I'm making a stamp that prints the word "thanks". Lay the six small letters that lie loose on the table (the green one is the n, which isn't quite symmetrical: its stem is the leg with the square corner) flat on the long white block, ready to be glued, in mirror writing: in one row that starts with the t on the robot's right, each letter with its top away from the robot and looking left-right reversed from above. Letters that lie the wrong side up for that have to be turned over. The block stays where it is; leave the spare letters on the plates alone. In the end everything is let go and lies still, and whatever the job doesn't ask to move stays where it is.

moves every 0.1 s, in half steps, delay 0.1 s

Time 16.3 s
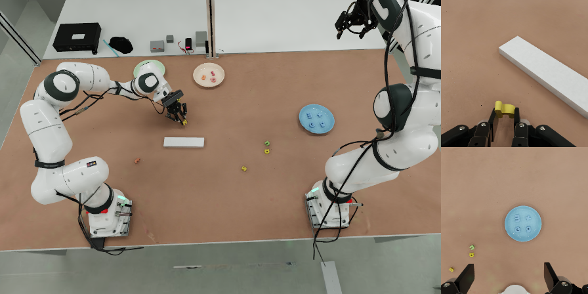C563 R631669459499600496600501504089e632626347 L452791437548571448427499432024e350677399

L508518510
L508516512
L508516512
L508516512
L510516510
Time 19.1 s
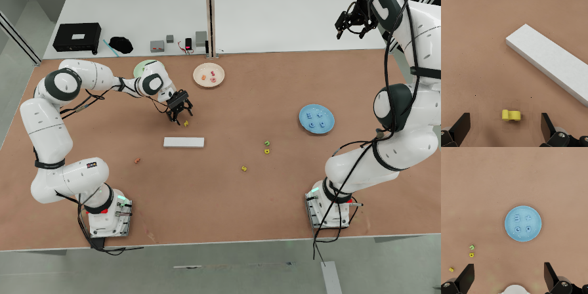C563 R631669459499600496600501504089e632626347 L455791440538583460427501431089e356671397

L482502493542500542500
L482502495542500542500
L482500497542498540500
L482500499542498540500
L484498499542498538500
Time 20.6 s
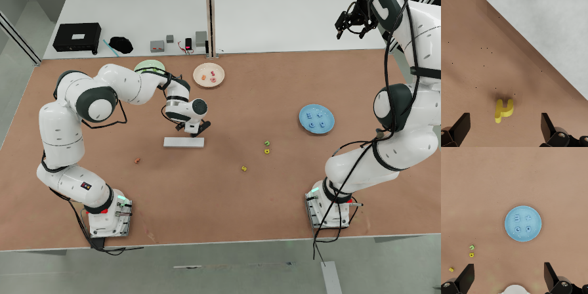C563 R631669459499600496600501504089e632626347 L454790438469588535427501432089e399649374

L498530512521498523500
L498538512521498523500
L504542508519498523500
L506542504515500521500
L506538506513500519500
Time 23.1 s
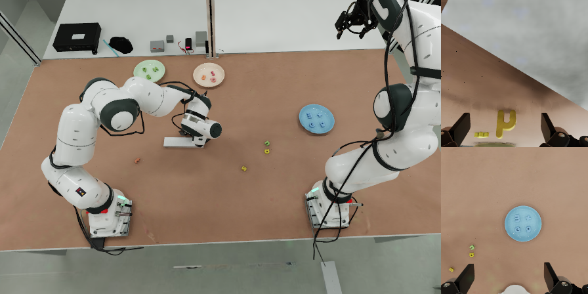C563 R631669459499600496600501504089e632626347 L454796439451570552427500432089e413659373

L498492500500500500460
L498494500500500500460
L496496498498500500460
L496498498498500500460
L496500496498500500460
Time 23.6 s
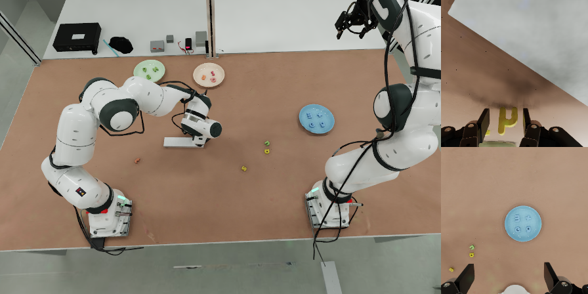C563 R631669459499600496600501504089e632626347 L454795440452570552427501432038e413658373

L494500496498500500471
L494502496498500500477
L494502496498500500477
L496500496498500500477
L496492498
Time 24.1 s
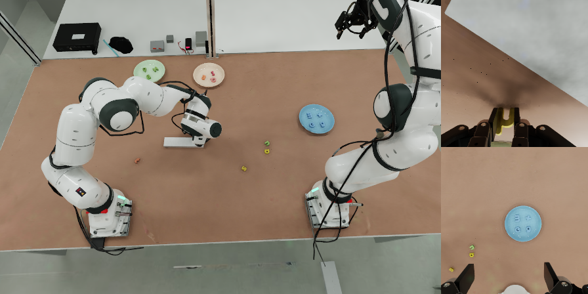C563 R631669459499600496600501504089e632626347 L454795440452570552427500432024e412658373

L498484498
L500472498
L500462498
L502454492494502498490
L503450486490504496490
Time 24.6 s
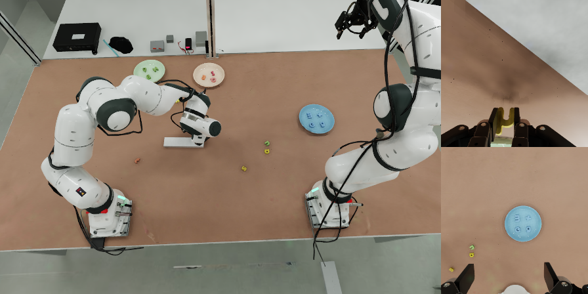C563 R631669459499600496600501504089e632626347 L454791440452570553427501432024e411656371

L503454480484506491490
L505460476479508487490
L507472470473512481490
L507480468469514477490
L510490462465518475490
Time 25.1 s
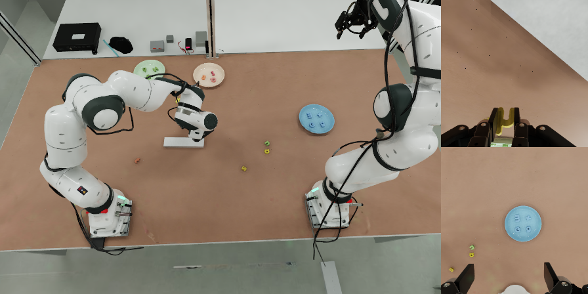C563 R631669459499600496600501504089e632626347 L455783439460577550423500437024e404648368

L512496460461520472490
L516500459457522472490
L518500459455522472490
L520498461455522472490
L522498463455524474490
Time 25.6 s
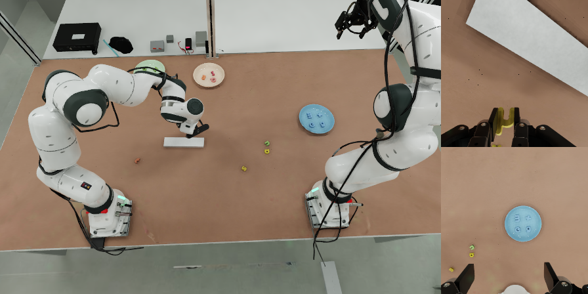C563 R631669459499600496600501504089e632626347 L457783432480593532415499448024e394642367

L524496463455524474490
L525496465455524476490
L527496465455524476490
L531498467455522476490
L535500467453522478490
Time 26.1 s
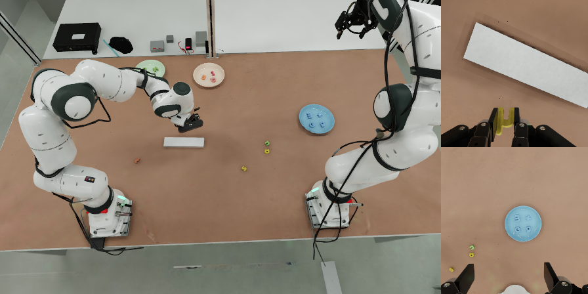C563 R631669459499600496600501504089e632626347 L458782425495600506407498463024e385641369

L537506466449522480490
L545508470447522480490
L553508474445522480490
L557508480445520480490
L557506480447518480490
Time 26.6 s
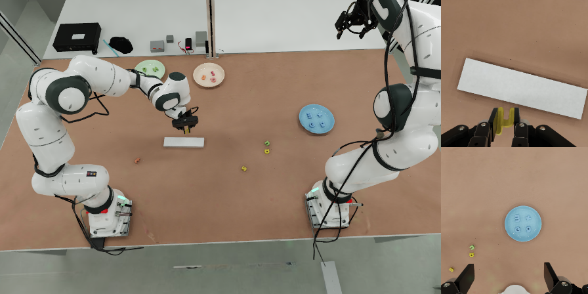C563 R631669459499600496600501504089e632626347 L458782418500598479402496479024e379644376

L557504482449516482490
L557502482451514484490
L555500484453512484490
L553498486455512486490
L551500488459510486490
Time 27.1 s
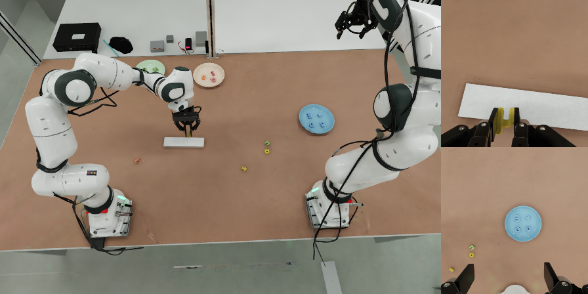C563 R631669459499600496600501504089e632626347 L461782413499589455400495492024e378654386

L548500490460508488490
L548500490464508489490
L546500492466506491490
L544500494470504491490
L542500496472504491490
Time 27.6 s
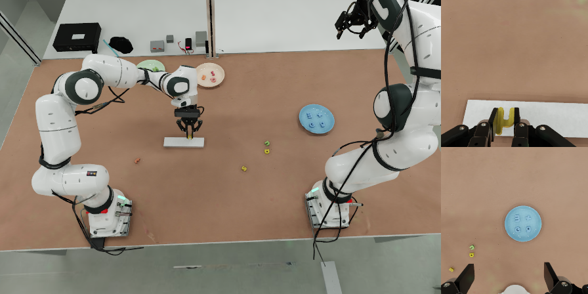C563 R631669459499600496600501504089e632626347 L463782410496580440400496501024e379664393

L538510498474502491490
L536518499476502493490
L534524499480500493490
L532528501482498493490
L530526503486498493490
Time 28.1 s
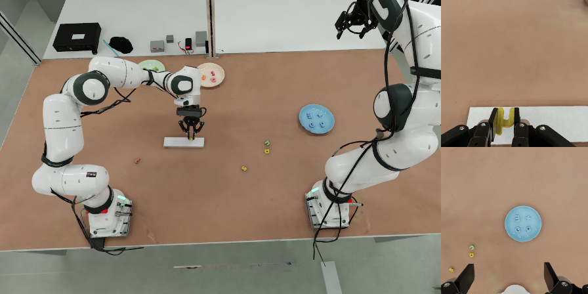C563 R631669459499600496600501504089e632626347 L464783408494574433400497505024e381670397

L528522505488496494490
L526518507490496494490
L524516507490498494490
L522512507492498494490
L522510507492498496490
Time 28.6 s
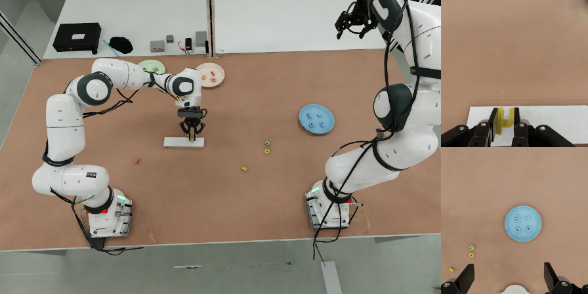C563 R631669459499600496600501504089e632626347 L465786408495573432400497505024e382673398

L522510507492496496490
L522510507492496496490
L522510505492496496490
L522508505492496496490
L518510505494498496490
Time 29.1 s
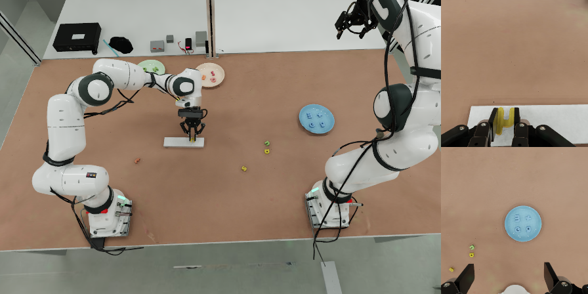C563 R631669459499600496600501504089e632626347 L466787408495572431400498504024e383675399

L510510502
L502510500
L496510498
L494508500
L494506500
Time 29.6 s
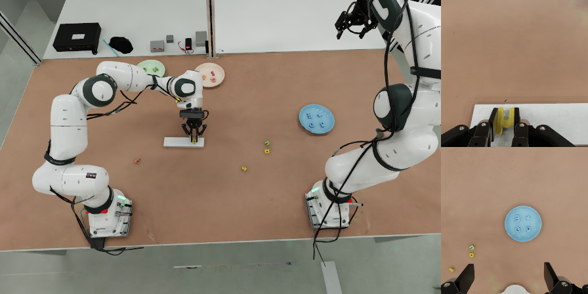C563 R631669459499600496600501504089e632626347 L467790408497570428400499504024e384678400

L494504502
L496504502
hold
hold
hold
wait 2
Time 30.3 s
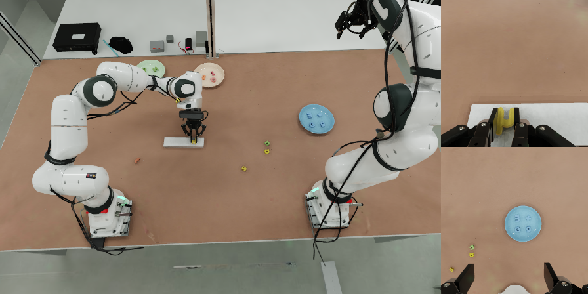C563 R631669459499600496600501504089e632626347 L467791407497569428400499504024e384679400

hold
L496498498
L494498498
L492498498
L492496498
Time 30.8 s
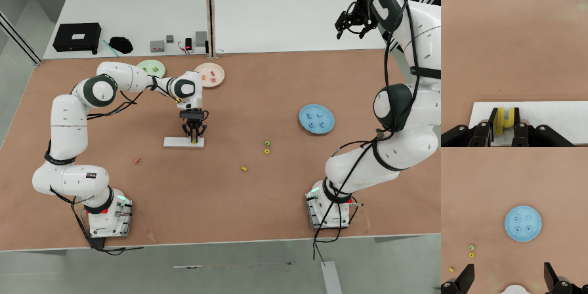C563 R631669459499600496600501504089e632626347 L468791408498570429400500503024e384679400

L492496498
L492496498
L492496500
L494496502
L496498504
hold
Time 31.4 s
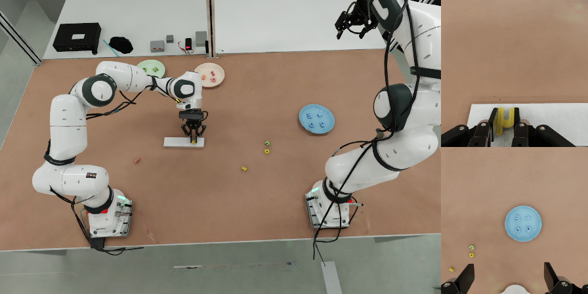C563 R631669459499600496600501504089e632626347 L467791407497570429400500504024e383678400

hold
hold
hold
L502502500500500500540
L502502500500500500540
L502500500500500500540
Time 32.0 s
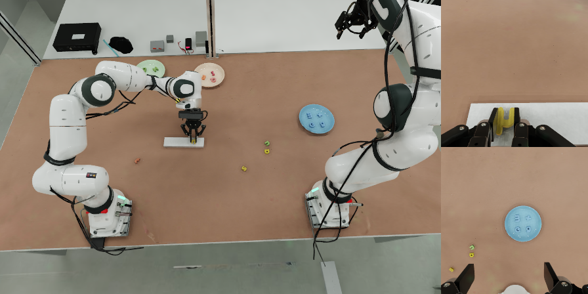C563 R631669459499600496600501504089e632626347 L466790408497571429400500504029e383677400

L502496500500500500540
L502484500500500500540
L502474500500500500527
L480466493500492500514
L457462484500482500500
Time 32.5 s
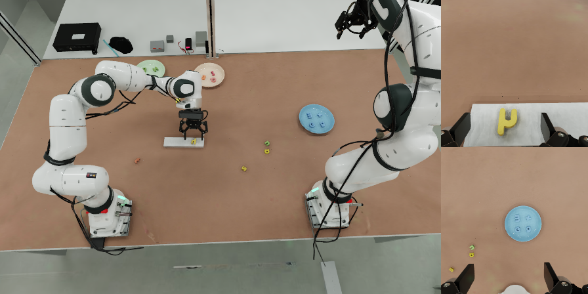C563 R631669459499600496600501504089e632626347 L467789408497571430400500504088e382676399

L429458473498472500500
L413454464498464502500
L404452456496460502500
L428460461498468504500
L430462459498468504500
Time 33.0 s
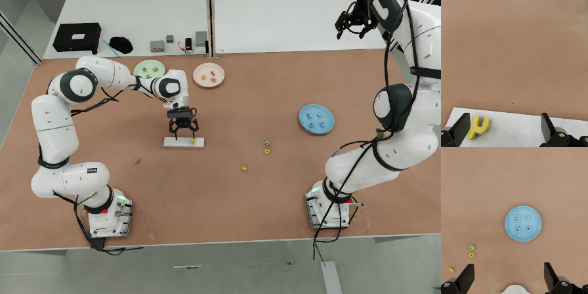C563 R631669459499600496600501504089e632626347 L455784405508571430401502490089e370666395

L434464459500466504500
L430464459500462502500
L443470470500470502500
L435472469500470502500
L433474471500468502500
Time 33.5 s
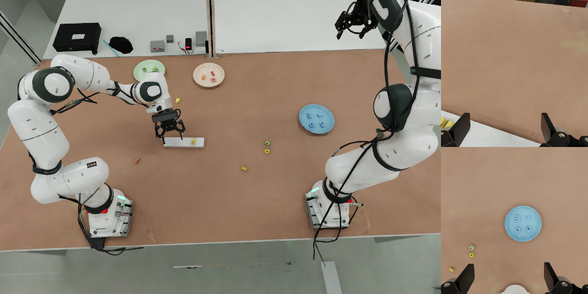C563 R631669459499600496600501504089e632626347 L441781399520571432404500472089e358653385

L433476469500466500500
L423478469502464500500
L415482468502462500500
L425484475504466500500
L427500477504468502500
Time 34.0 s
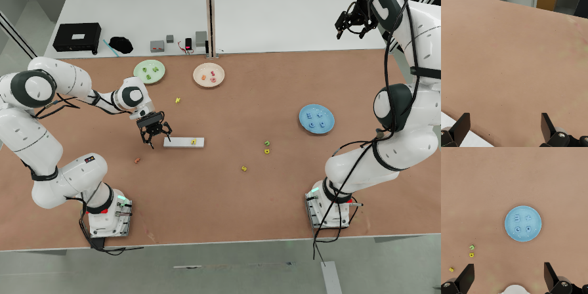C563 R631669459499600496600501504089e632626347 L427779393534569436412500453089e351644373

L431514479504468502500
L447516484504472502500
L445522484502472500500
L441524486502470500500
L458516494502476500500
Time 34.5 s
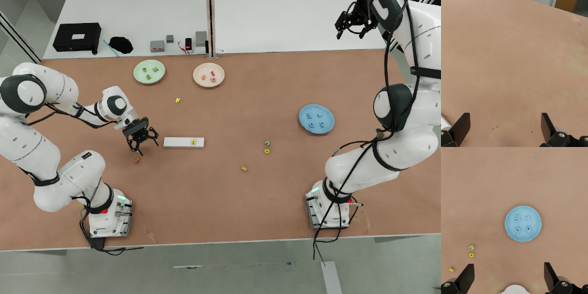C563 R631669459499600496600501504089e632626347 L413783387543570444421499438089e349638363

L454518496502476498500e481494477
L452518496502474498500e475498477
L450522498502474498500
L452522496502474498500
L468514501502480498500
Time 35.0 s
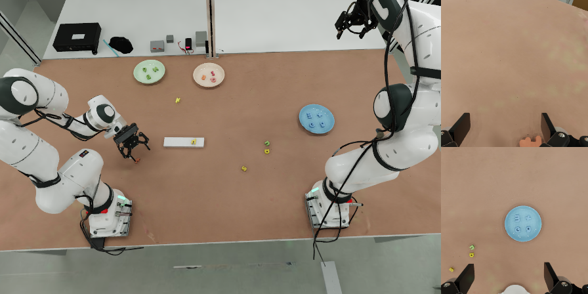C563 R631669459499600496600501504089e632626347 L402789383550571451431498427089e344638360

L476512505502484498500e466508489
L484510507502486496500e464510491
L488508509502488496500
L490508510502490496500
L494508512502492496500
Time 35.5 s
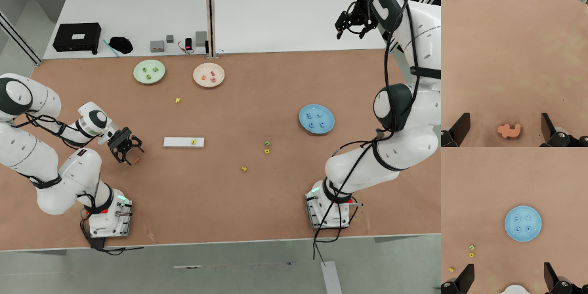C563 R631669459499600496600501504089e632626347 L395792381554572456439498421089e340638357

L494510512502492494500e450522498
L498508512500494494500e448524500
L501508514500494494500
L507508516500492492500
L513508519498492494500
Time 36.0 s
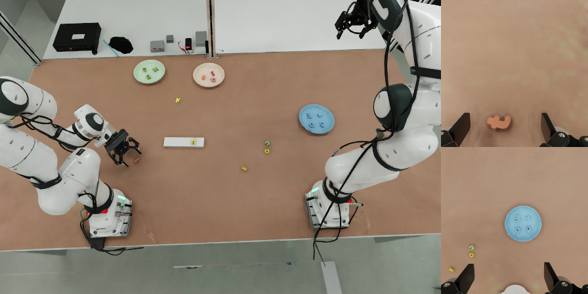C563 R631669459499600496600501504089e632626347 L392794380555573458440499420089e338638356

L513508519498494494500
L513508519498494494500e446532508
L513506519498496494500e446532506
L515504521498494494500
L519500523498494494500
